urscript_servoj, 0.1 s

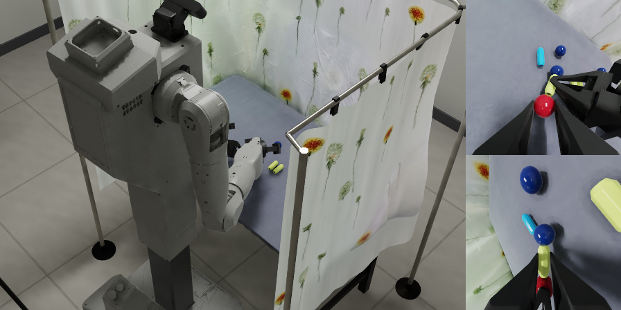R joints 4 -8 23 82 -87 -24 -32, 500 -1 40, 48 46 -75, -49 -56 -66, 18. L joints -11 17 -31 -91 52 15 -18, 456 33 49, 68 -34 -65, 1 -88 48, 33. Torso joints -127. Base. Head 0 57. Camera -997 -1182 1989, 53 45 -72, 65 -76 0
servoj([0.0627, -0.1326, 0.3964, 1.4381, -1.5174, -0.4140, -0.5582]) # right
rq_move(203) # right
servoj([-0.1866, 0.2913, -0.5341, -1.5801, 0.9057, 0.2620, -0.3161]) # left
rq_move(161) # left
set_torso([-0.127])
set_base([0.000, 0.000, 0.0000])
set_head([0.0000, 0.9934])

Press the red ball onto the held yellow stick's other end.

servoj([0.0736, -0.1312, 0.4020, 1.4557, -1.5168, -0.4141, -0.5729]) # right
rq_move(246) # right
servoj([-0.1868, 0.2898, -0.5342, -1.5862, 0.9067, 0.2689, -0.3248]) # left
rq_move(204) # left
